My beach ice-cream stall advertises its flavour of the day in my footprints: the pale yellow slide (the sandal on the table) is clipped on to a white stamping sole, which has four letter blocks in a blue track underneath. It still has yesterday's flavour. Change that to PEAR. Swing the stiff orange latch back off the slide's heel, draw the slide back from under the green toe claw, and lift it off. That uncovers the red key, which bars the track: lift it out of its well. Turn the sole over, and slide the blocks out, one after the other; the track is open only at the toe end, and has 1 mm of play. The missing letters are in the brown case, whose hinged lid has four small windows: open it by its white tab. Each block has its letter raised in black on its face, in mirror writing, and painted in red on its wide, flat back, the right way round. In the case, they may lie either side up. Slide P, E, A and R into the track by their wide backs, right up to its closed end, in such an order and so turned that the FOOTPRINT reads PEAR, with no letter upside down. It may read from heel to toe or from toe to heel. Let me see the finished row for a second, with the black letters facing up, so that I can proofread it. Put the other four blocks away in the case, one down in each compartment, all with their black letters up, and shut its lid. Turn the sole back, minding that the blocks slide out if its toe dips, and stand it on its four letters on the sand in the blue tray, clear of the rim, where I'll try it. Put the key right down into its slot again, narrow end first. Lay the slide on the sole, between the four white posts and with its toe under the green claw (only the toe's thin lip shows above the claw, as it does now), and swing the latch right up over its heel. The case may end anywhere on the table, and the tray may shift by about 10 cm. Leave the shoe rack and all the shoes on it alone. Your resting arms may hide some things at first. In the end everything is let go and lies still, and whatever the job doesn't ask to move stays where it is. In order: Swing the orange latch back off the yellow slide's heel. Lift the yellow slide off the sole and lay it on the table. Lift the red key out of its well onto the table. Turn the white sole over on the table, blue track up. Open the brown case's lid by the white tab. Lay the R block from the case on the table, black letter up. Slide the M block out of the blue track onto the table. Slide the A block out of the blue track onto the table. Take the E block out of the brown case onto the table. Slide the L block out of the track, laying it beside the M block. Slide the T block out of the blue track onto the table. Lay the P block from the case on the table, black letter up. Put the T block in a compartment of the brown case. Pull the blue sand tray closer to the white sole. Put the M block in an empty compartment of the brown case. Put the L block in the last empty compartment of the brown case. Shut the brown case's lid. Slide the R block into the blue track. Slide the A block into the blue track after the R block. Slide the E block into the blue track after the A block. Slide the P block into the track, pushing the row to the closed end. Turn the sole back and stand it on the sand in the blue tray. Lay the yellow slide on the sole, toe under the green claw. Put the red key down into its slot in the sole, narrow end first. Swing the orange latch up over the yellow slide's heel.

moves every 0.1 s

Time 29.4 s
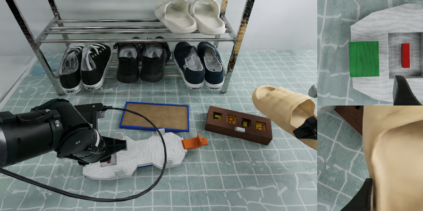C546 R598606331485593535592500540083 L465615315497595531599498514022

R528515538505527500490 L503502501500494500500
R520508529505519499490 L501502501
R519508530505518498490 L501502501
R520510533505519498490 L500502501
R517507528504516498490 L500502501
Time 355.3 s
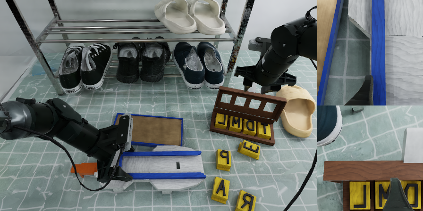C546 R571600361512592537595500469038 L483623314555583499500499400074

R503505513501500500494
R504507517
R505508518
R505508517
R504506514
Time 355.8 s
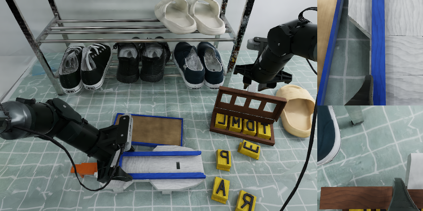C546 R573603368512592537595500469034 L483623314555583499500499400074

R503505512
R502503507
R502502506
R502502506
R502503508
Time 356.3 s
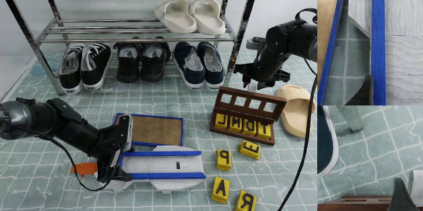C546 R574604371512592537595500469034 L483623314555583499500499400074

R502503508
R501503507
R501501504
hold
hold
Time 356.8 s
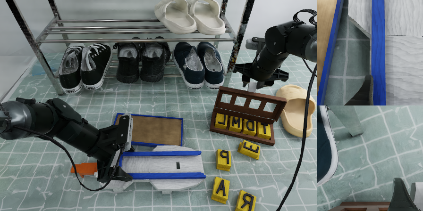C546 R575606373512592537595500469034 L483623314555583499500499400074

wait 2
R499499500500500500495
R499499500500500500495
R500500500500500500495
R500501499500500500495
R500501500500500500495
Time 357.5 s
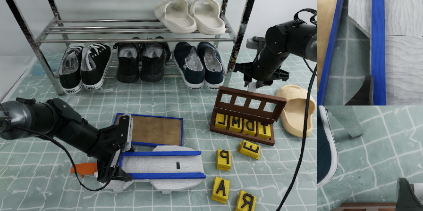C546 R575605374512592537595500469026 L483623314555583499500499400074

R499501499500500500495
R498501499500499500495
R498501499500499500495
R498500499500499500495
R498501499500500500495
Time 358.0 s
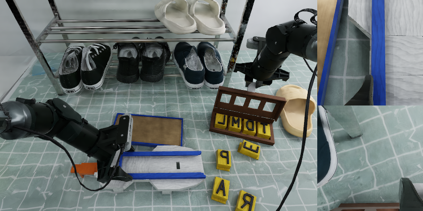C546 R575605374512592537595500469022 L483623314555583499500499400074

R499501499500500500495
R500500500500500501509
R500500499
hold
hold
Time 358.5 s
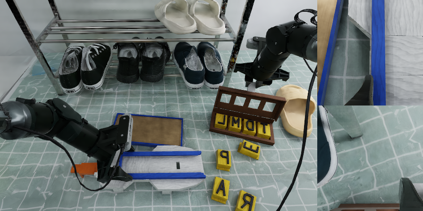C546 R575605374512592538595500470022 L483623314555583499500499400074

hold
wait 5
R497498490506500498500
R494495481513500496500
R492496476518501494500
R492499475520501493500
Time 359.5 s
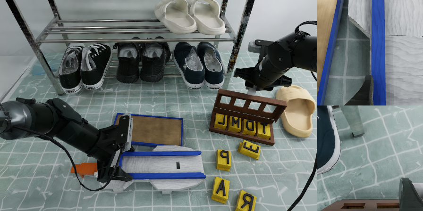C546 R573603368515585551595501470022 L483623314555583499500499400074

R492503476520501493500
R493505477520500493500
R493509476515500495500
R493512474510500496500
R493516473500500499500
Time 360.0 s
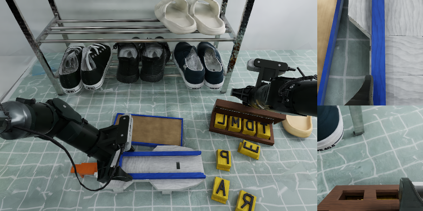C546 R570605356521571568595501470022 L483623314555583499500499400074

R492518472493500501500
R492520474488500502500
R492521474486500503500
R495514483490500502500
R497514487491499502500
